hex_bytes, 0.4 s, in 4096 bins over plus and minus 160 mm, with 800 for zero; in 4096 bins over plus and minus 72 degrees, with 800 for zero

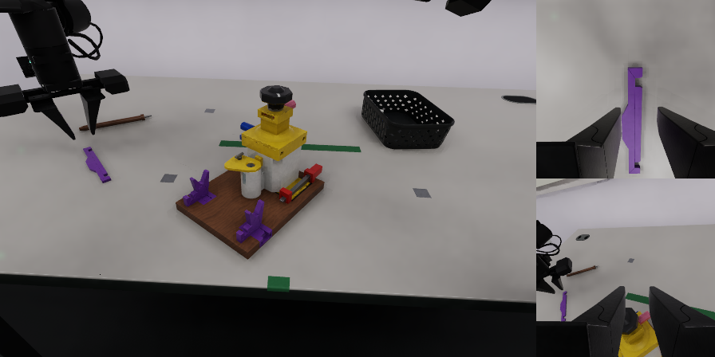R 84 10 348, -45 37 81, 89 28 36, 21. L -330 248 466, 0 100 0, 77 0 63, 30. Camera 301, 1 60 80, 100 -2 0

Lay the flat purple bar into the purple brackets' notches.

800800800800800800BF48028009038008008009E9
